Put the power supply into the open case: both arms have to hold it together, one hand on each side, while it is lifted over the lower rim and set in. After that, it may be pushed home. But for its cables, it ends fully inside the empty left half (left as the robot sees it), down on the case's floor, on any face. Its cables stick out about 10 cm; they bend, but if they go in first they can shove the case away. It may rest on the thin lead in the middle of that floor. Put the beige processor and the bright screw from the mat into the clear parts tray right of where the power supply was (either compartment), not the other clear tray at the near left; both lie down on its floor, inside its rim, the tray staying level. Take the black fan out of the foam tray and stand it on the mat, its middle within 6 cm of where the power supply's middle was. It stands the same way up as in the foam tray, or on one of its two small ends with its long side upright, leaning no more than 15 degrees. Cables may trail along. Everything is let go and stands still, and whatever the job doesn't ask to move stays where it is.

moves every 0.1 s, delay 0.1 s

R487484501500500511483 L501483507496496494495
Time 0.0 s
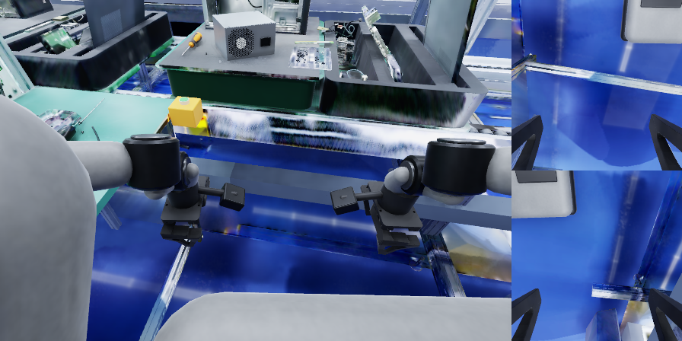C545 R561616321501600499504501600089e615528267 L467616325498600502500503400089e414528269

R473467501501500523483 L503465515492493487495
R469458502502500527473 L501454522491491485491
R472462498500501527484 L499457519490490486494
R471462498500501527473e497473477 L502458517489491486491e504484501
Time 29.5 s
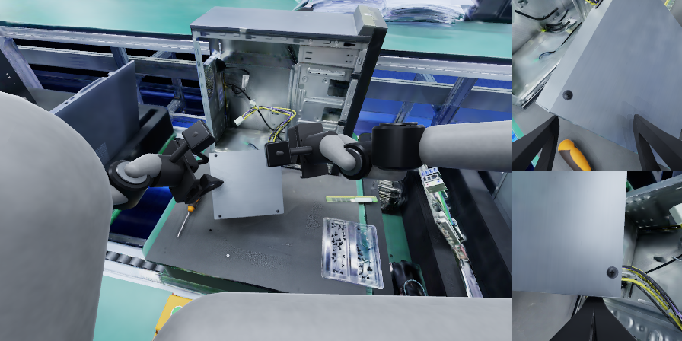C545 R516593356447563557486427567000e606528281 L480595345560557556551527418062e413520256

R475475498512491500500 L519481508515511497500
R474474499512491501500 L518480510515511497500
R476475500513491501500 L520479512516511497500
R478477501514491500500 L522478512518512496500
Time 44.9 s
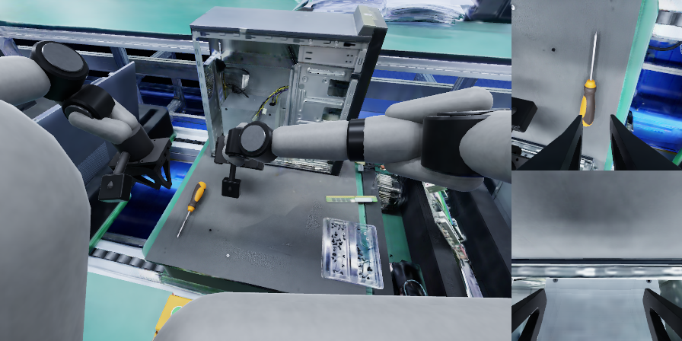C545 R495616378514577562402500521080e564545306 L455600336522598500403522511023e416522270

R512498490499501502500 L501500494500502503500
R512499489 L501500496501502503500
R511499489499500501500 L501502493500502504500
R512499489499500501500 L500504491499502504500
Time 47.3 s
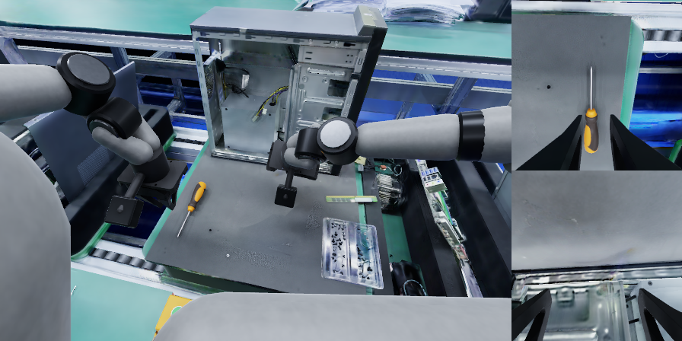C545 R527615366510584553403496525069e592535295 L458603326501600500402501520023e417517267

R512499494 L507503493
R510498494498499502500 L507504493
R510499493498498502500 L507503493499501501500
R511499495498499502500 L508504493
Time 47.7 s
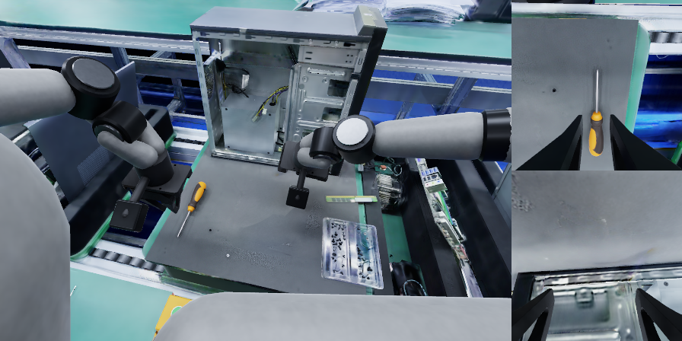C545 R533614364509586551404495526067e596532292 L460604325500600500402500520023e418517267

R509499495 L509503493
R508499495499499503500 L508503494
R508498494499498503500 L508503494
R511499494498499502500 L508504493
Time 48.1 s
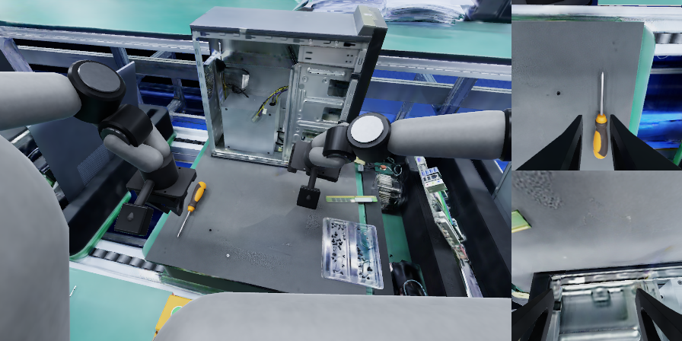C545 R538614363508587549404494526067e599530289 L462604324500600501402499521023e418517267

R511498494 L509504493
R510498494498499503500 L509504493
R510499493498499503500 L509503493
R511499494499499503500 L508503493
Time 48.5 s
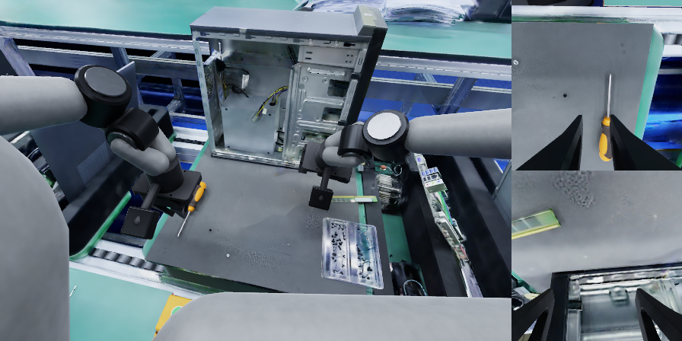C545 R544614361507588547404493526067e602528286 L464605323500600501402499521023e418518268

R507498495 L507503494
R507499495498499502492 L508503494
R508499494498499502492 L509504493
R511499494498499502500 L509504492
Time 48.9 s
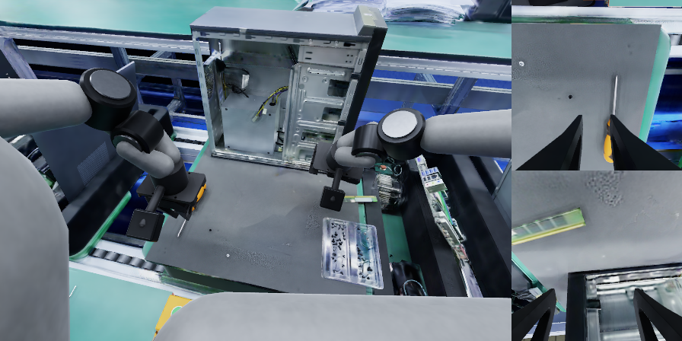C545 R549614360505589545404492527061e604526283 L466606322500600501402499521023e418518268

R512498495 L509504493
R510498495499499503500 L508504493
R510499494498499503500 L509504493
R511499494498499503500 L509504492
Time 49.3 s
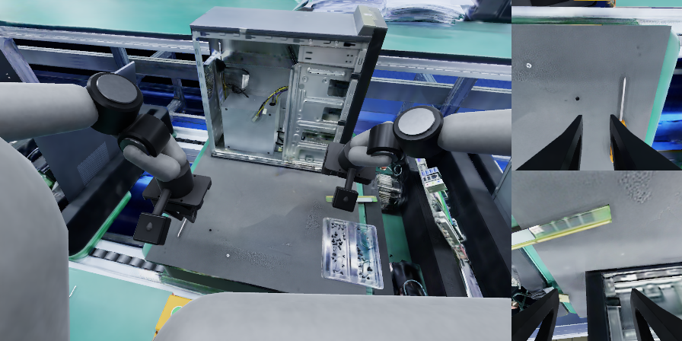C545 R555613358504590543404491527059e606524280 L469607321499600501402499521023e418519269

R508498496 L508504492
R509498496499500502500 L508504492
R510499496 L508504493
R511499496498499502500 L509504493
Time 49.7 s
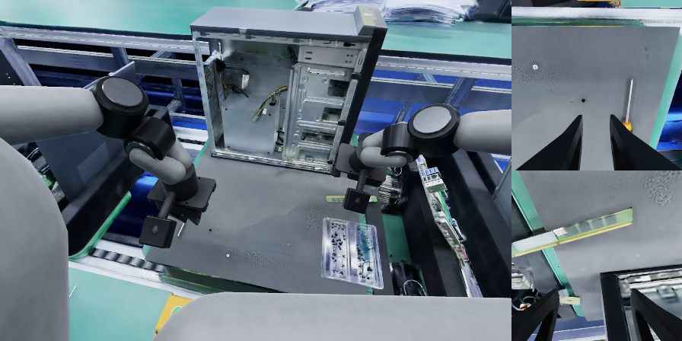C545 R559613356502591541404490527059e608523277 L471608321499600501402499521023e418519269

R512499497498499503500 L508504492
R513499497499500503500 L508504492
R514498498499501502500 L508504492
R512498497 L509503492
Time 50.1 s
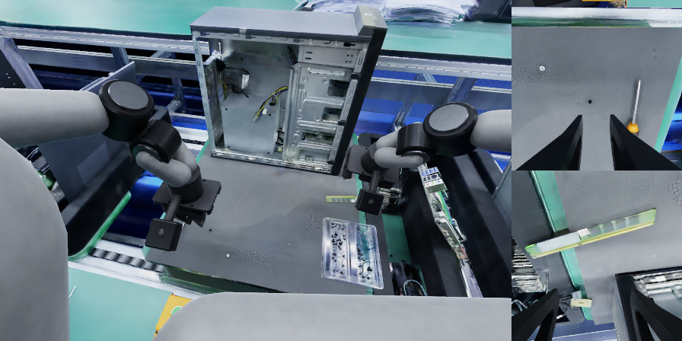C545 R565613355501592539404489527059e610521274 L473608320499600502402499521023e419519270

R510498499499500502500 L508503492
R509498503499499503494 L508504492
R509499507499499503494 L508504492
R510500508498500503500 L509504492
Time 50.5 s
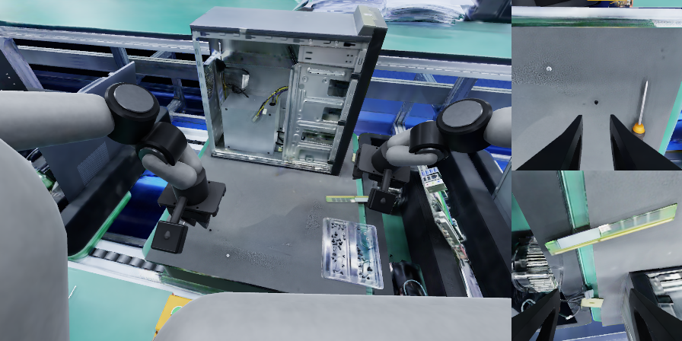C545 R570613355499593537404489527055e610521273 L475609319499600502402499521023e419520270

R509502507498500503500 L509504492
R508503507498500503500 L509504492
R505503507498499503500 L509505490
R505502507498499503500 L509505491
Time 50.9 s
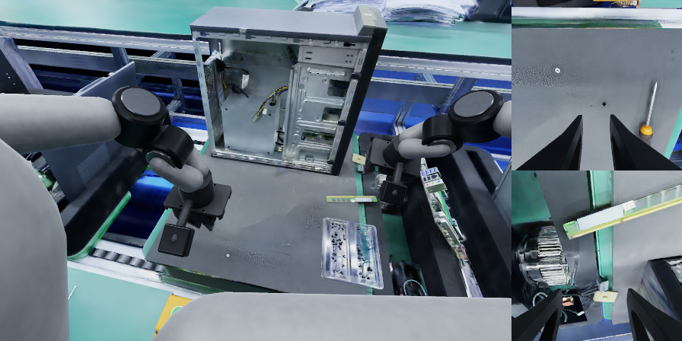C545 R577612358499594535405488529053e610521274 L478609319499600502402499521023e419521271

R501502504498499502500 L507504492
R498503507 L507504492
R495504511499499503500 L507504492
R496504514499499503500 L508505490
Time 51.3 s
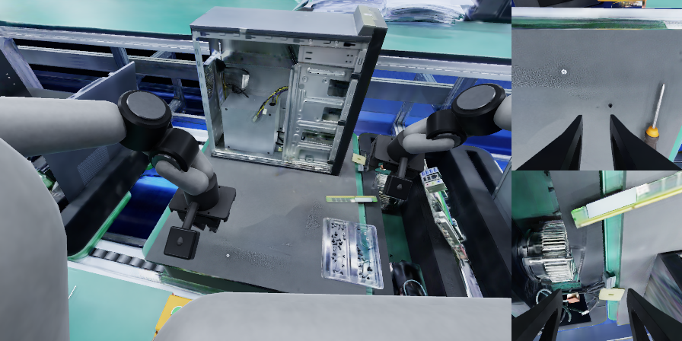C545 R579613362498594533405487529053e609522276 L480610318499600502402499521023e419521272

R497505513499499502500 L508504491
R496505513499499502500 L508504491
R495504513499499503500 L509504491
R496504514499498502500 L509505490
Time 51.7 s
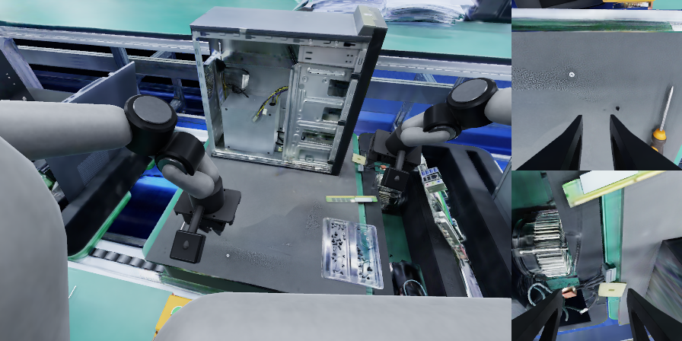C545 R581614367496595531406486531053e607525280 L482611317499600502402499521023e420522273

R496505511 L507504491
R495505512499499502500 L505505492
R495505512 L505505493
R496504515 L505506492
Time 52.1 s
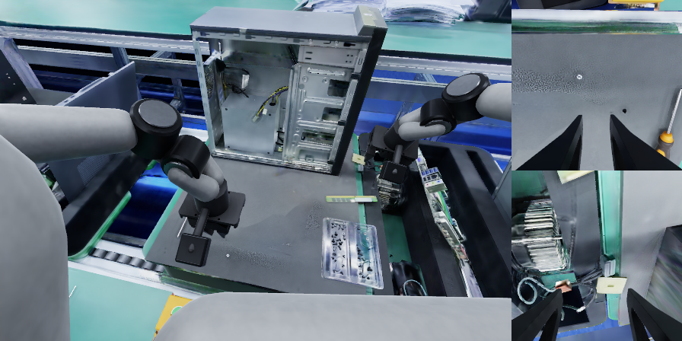C545 R582614372495595530406485531053e605528284 L484612316500600502402499521023e420523274

R495505513499498502500 L504506492
R495505513 L504506493
R495505511 L504506493
R494505510499498501500 L503505494
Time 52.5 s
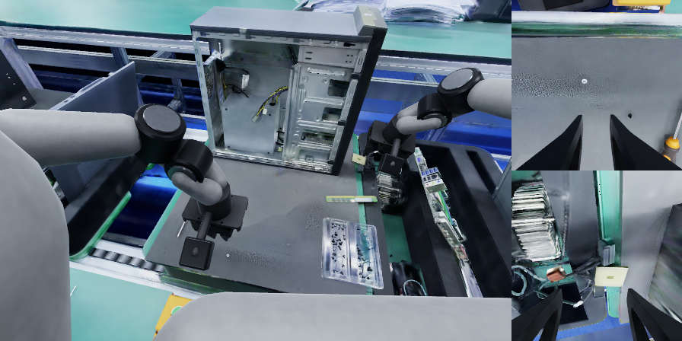C545 R583615378494595529406485531053e601531289 L485614315500600501402500521023e420524275

R494504509 L502505493
R494504509 L503504494
R494504506499499502500 L502504494
R494505504 L502504494
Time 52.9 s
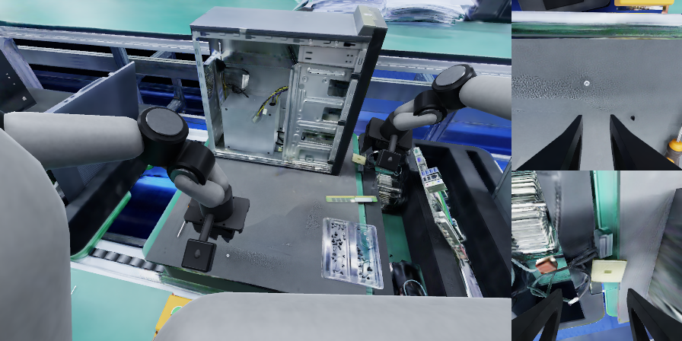C545 R583616382494596528406485531053e598534293 L486614315500600501402500521023e420525275

R494505504 L501505494
R494506504 L501505494
R494505505 L501505494
R494506504 L501505494
